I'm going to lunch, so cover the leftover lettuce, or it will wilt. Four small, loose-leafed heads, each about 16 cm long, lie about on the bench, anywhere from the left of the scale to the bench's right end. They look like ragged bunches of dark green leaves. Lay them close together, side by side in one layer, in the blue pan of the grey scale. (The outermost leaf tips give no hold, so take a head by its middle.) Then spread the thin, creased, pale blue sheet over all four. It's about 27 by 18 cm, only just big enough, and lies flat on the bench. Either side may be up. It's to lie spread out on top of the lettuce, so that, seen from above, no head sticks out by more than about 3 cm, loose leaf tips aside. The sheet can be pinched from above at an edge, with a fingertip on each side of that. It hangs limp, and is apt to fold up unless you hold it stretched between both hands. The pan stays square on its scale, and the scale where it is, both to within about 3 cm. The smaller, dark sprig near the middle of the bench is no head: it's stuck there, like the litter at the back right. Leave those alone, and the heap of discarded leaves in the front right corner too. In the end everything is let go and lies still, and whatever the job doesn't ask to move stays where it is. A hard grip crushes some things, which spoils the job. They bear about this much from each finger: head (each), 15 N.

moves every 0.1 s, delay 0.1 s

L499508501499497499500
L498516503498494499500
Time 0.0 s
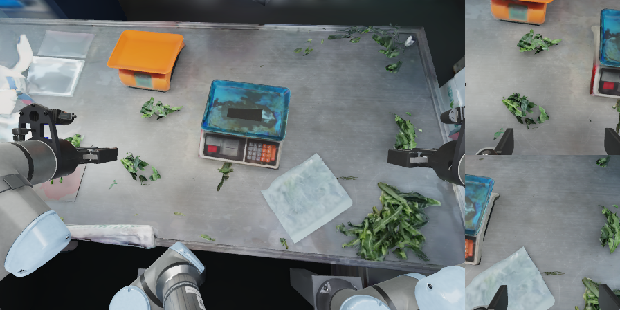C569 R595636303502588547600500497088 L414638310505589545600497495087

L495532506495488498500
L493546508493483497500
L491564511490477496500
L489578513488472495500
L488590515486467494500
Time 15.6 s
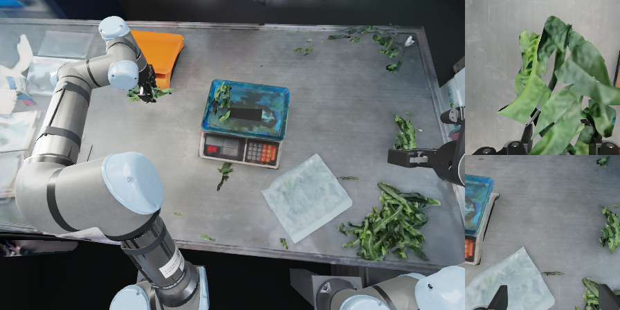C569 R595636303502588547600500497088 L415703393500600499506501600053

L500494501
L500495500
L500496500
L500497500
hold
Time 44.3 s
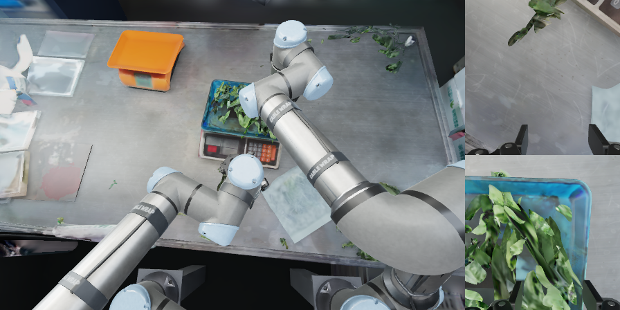C569 R535696374500600501599500487062 L503706292500600500590500544062

R567502425509465502500
R571510420510463501500
R571519419510462501500 L507505497
R571526419510462502500 L514509494
R569536421508469501500 L530517487500498500500
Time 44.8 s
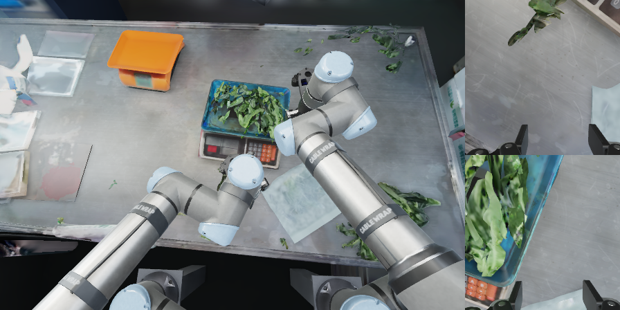C569 R557697350496599510596502527062 L504706292500600500590500544062

R567544423506476501500 L543525481500497500500
R562551428505483501500 L558532475500496500500
R558557432504488500500 L570538471500495500500
R550554442503491500500 L570538471500495500500
R543550450502493500500 L567537471500495500500
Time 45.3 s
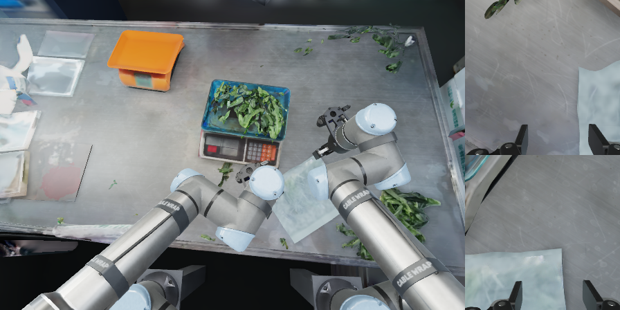C569 R575710331492599514589501546062 L517714286500600500588500547062

R533539462502495500500 L554529477500496500500
R525530472501497500500 L542523482500497500500
R516519482 L528515488
R510511490 L517509493
R505505495 L510505496
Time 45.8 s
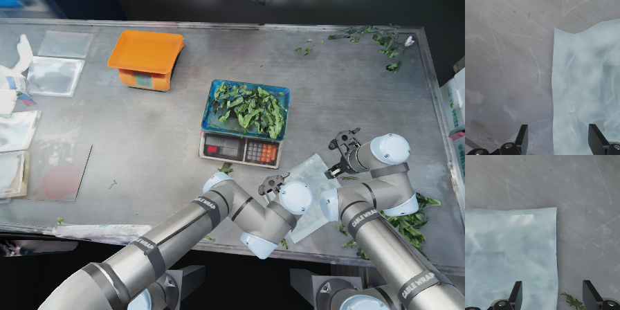C569 R586722319491599515586500551062 L533722280499600500586501551062

R503502497 L505502498
L503500499
hold
hold
hold
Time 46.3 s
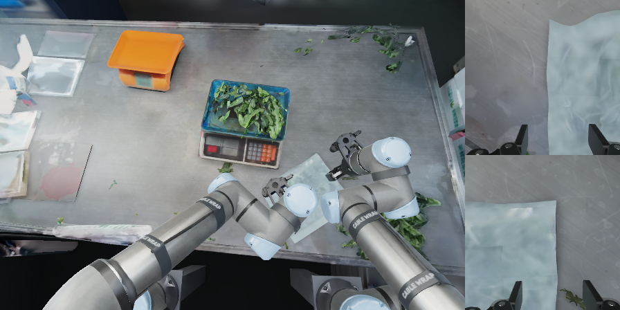C569 R586723318491599514586500551062 L534723279500600500586500551062

hold
hold
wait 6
R497508504 L498510502
R494516506 L496518504
R492527509 L495529505
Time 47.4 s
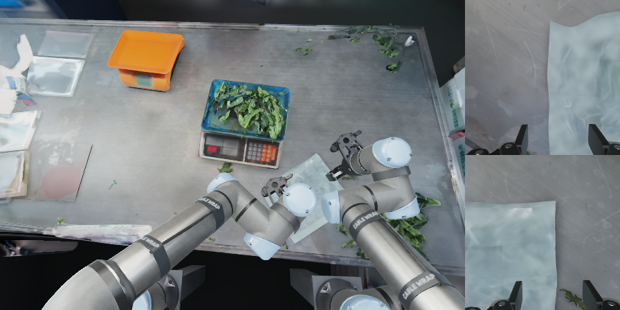C569 R586724319491599515586500551062 L534724280500600500586500551062

R491536510 L494538505
R493536508 L496537504
R494534507 L497534503
R496524504 L499524501
R498516502 L499515501
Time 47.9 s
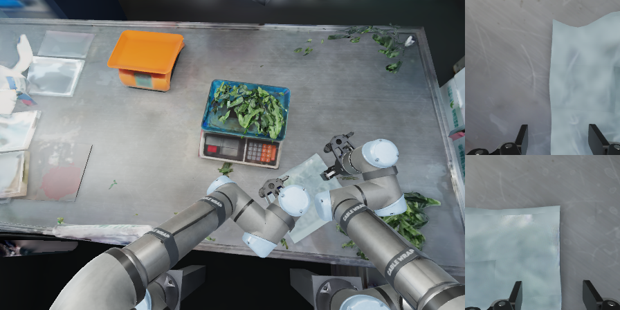C569 R584732322491599515586500551062 L532733281500600500586500551062

R499510501500500500460 L500509500500500500460
R499506500500500500460 L500506500500500500460
R500504499500500500460 L500504500500500500460
R500503499 L500503500
R500502499500500500460 L500502501500500500460
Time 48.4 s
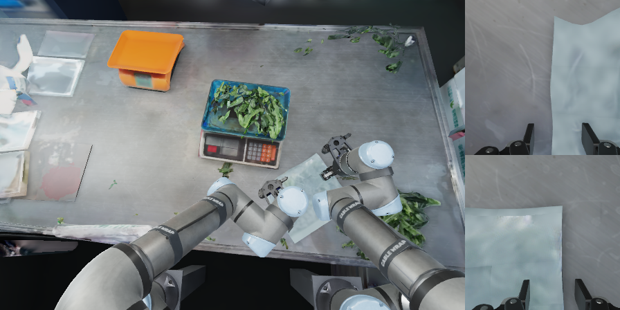C569 R584735322491598515586500551034 L532736281500600500586500551034

R500501499500500500467 L501501501500500500466
R500500500500500500478 L501501501500500500478
R500500500500500500478 L501500500500500500478
R500499500500500500491 L501500500500500500486
R500499500500500500492 L501499501500500500492
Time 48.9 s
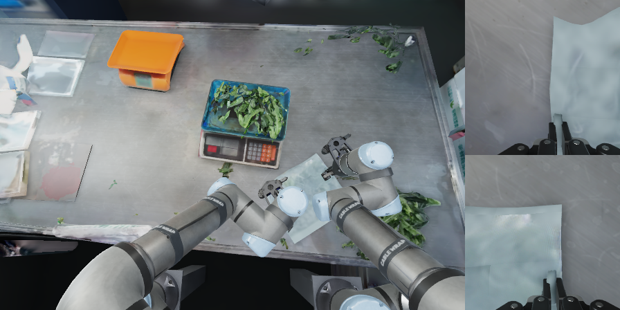C569 R584736322491598515586500551009 L532736281499600500586501551009

R500499500500500500492 L501499500500500500492
L500499500500500500492
hold
hold
hold
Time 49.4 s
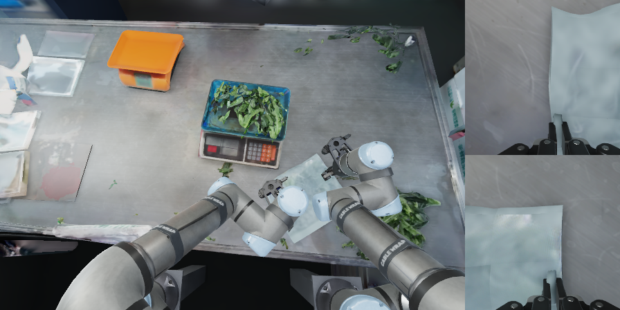C569 R584736322491599515586500551009 L532736281499600500586501551009

hold
hold
hold
hold
hold
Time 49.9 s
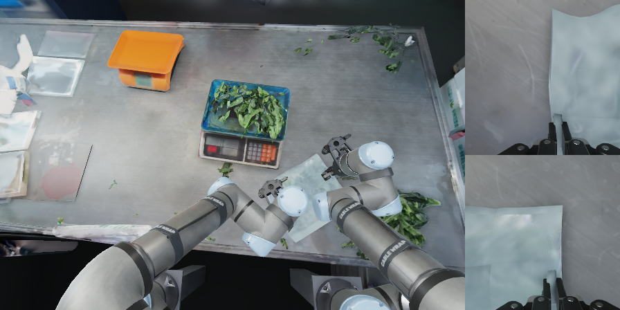C569 R584736322491599515586500551009 L532736281499600500586501551009

hold
hold
hold
hold
hold
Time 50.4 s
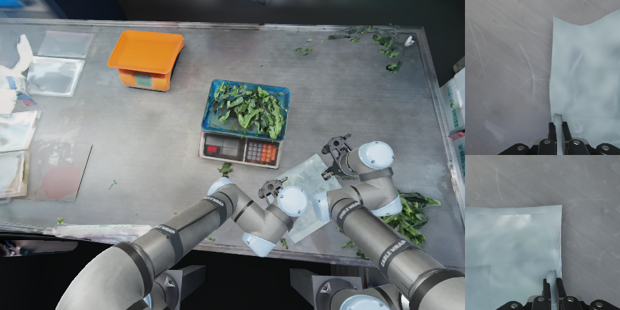C569 R584735322491598515586500551009 L532736281499600500586501551009

hold
hold
hold
hold
hold
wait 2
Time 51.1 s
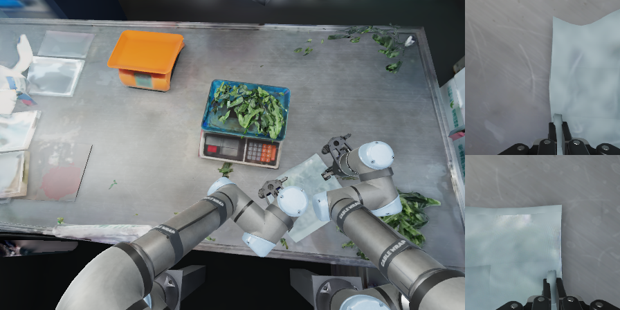C569 R584735322491598515586500551009 L532736281499600500586501551009

hold
hold
hold
hold
hold
hold
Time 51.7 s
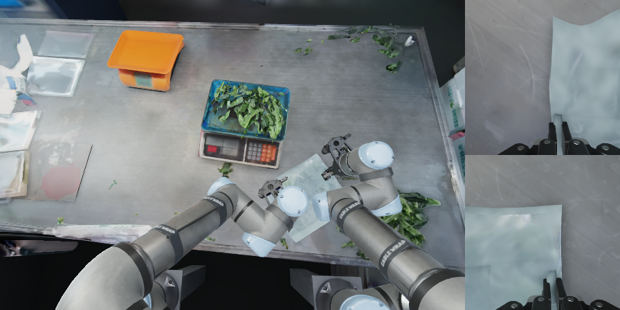C569 R584735322491598515586500551009 L532736281499600500586501551009

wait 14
R500493500 L500492501
R499485501 L500485501
R498470501 L500470502
R498457503 L500457503
R498439503 L499440503
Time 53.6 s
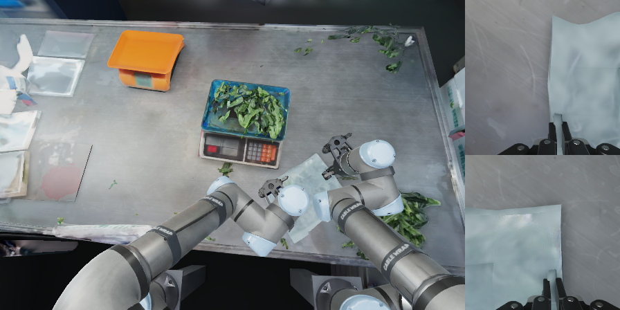C569 R583731322491599515586500551009 L532732281499600500586501551009

R498426504 L498426504
R497411505 L497411504
R497399505 L496400505
R491394514 L490395514
R486392522 L484393522
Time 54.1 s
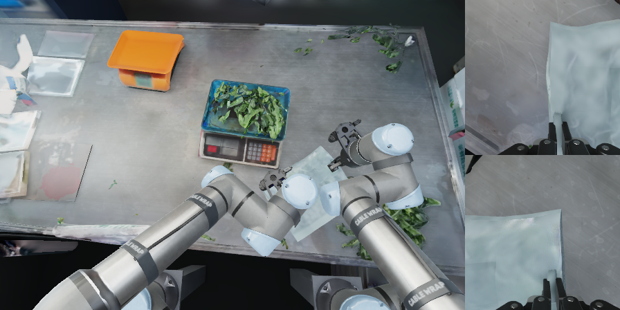C569 R582707323491599515586500551009 L532707283499600500586501551009

R479405534501507500492 L467406548501508499492
R473418543501515500492 L452419572501516499492
R466442553500521500492 L439443594501522499492
R460462560500525500492 L431462609500525500492
R455479565500526500492 L427479617500526500492
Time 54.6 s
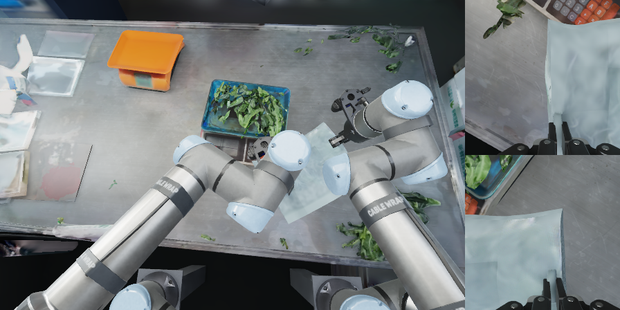C569 R576684334493598516591500542009 L522684299500600500591500542009

R452490568500526500492 L426490622500526500492
R449496570500526500492 L426496624500526500492
R447499570500526500492 L426500626500526500492
R445500570500526500492 L428501626500526500492
R444501570501526500492 L430502626500526500492
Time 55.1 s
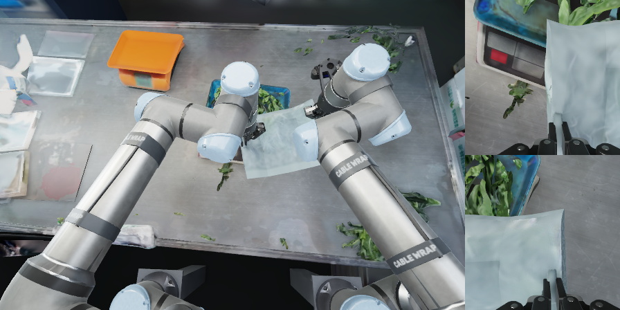C569 R559680356498599517599500513009 L497680339500600500599500513009

R446502566501525500492 L435503619500525500492
R448503562501523500492 L440503613500523500492
R454510551500521500492 L449510597500521500492
R461516542500518500492 L458517583500518500492
R470526532500513500492 L469527560500513500492
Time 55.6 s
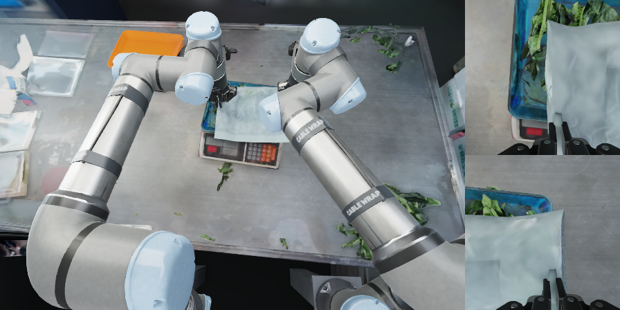C569 R544681374502598517599500489009 L479682372500600500599500489009

R478533524500508500492 L477535542500508500492
R486538517500505500492 L486540526500505500492
R492541511 L491542515
R495537506 L495537508
R498532503 L497533503
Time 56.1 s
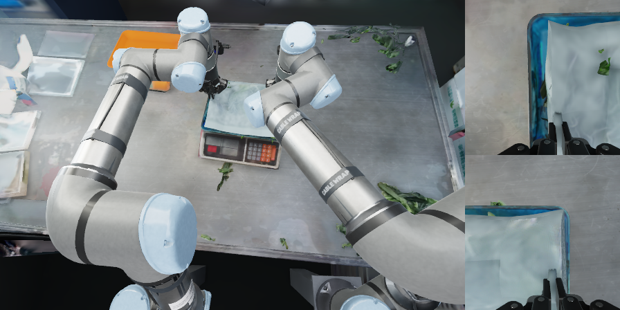C569 R538692379503599517598500482009 L474692382500600500598500481009

R499522501 L498523501
R500514500 L499515500
R500508500 L499509500
R500505500 L499505500
R500503500 L499503500
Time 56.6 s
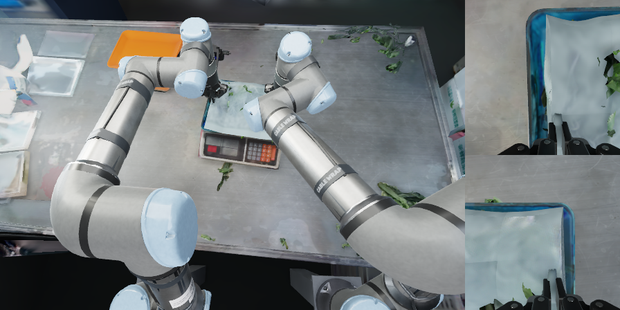C569 R538697380503599517598500481009 L473698383500600500598500481009

L500501500
hold
hold
hold
hold
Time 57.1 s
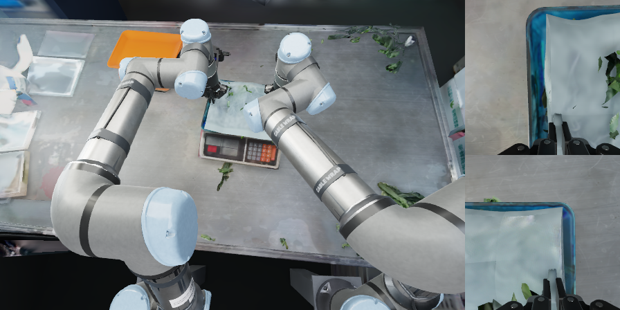C569 R538697380503599517598500481009 L473698383500600500598500481009

hold
hold
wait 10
R500500500500500500523 L500500500500500500523
R500501500500500500523 L500501500500500500523
R500501500500500500523 L500501500500500500523
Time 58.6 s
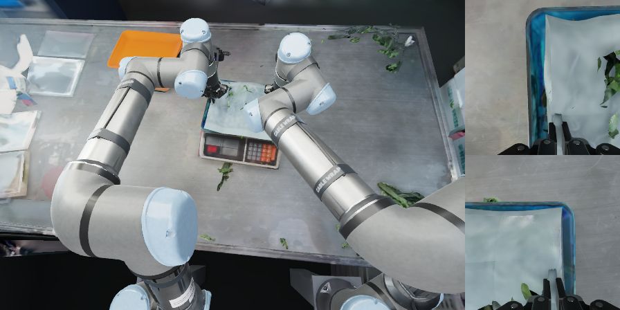C569 R538697380504599517598500481009 L473698383500600500598500481009

R500501500500500500523 L500502500500500500523
R501492500500500500512 L498493500500500500516
R502483500 L497483500
R507464498500500501540 L492464500499500500540
R511446497501500501540 L487446501500500500540
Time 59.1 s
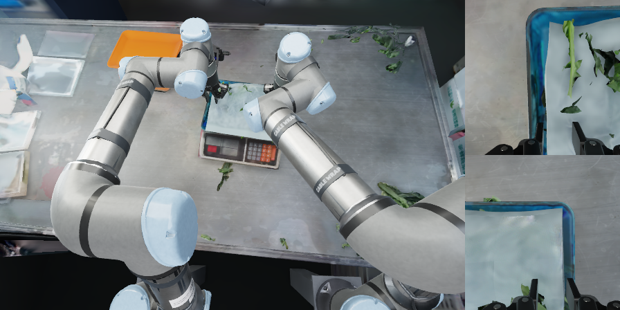C569 R538696379504599516598500481032 L473696383500600500598500481031

R524432489502500508540 L473432499498499492540
R535422482504500515540 L460423497497499485540
R540425478504500519534 L454426495496500481536
R542431476505500521520 L452432495496500480520
R535447479504500517509 L460446495497500483508
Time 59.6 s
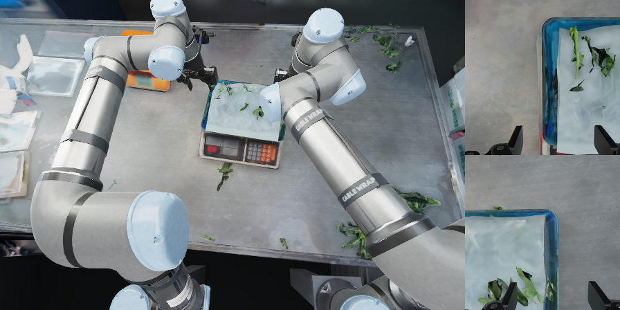C569 R545677376494598519598510481072 L465678382510599498598490481072

R528459483503500514509 L468458496497500486509
R518473489502500509500 L479473497498500491500
R511484493501500506500 L487483498499500494500
R506491496501500503500 L493491499
R504496498 L496495500
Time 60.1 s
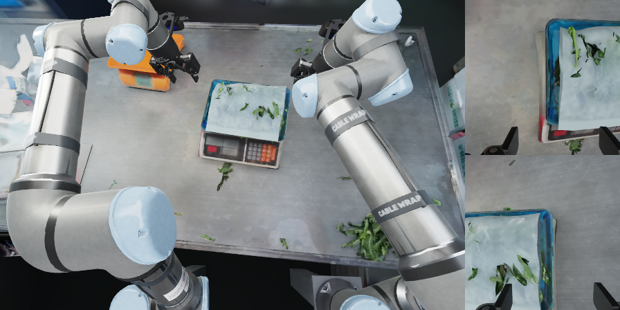C569 R553665372480596521595524482080 L456666381524597495595476482080

R502498498 L497497500
L498498500
hold
hold
hold
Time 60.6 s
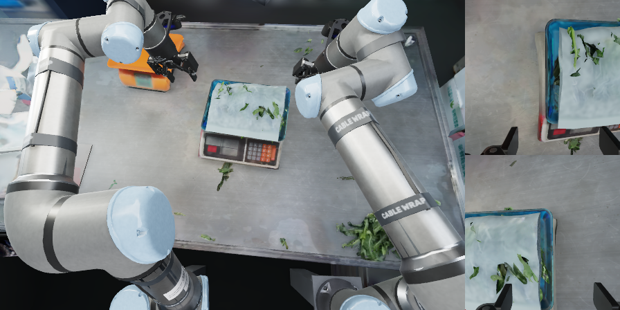C569 R554665372480595522595524482080 L456665381524597496595475482080

hold
hold
hold
hold
hold
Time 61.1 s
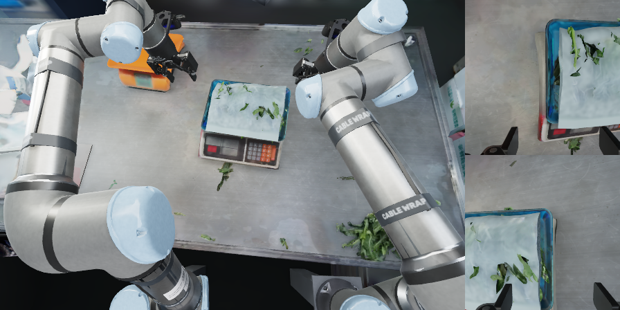C569 R554665371480595522595524482080 L455665381524597496595475482080

hold
hold
hold
hold
hold
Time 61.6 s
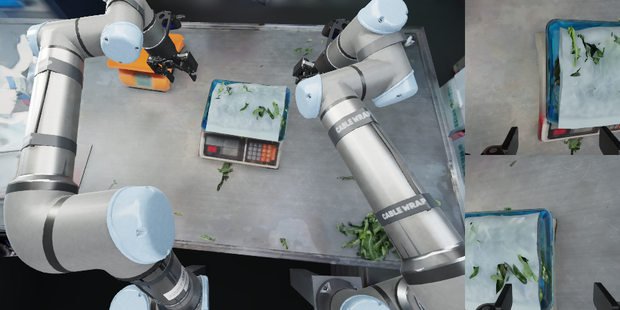C569 R554665372480595522595524482080 L455665381524597496595475482080

done
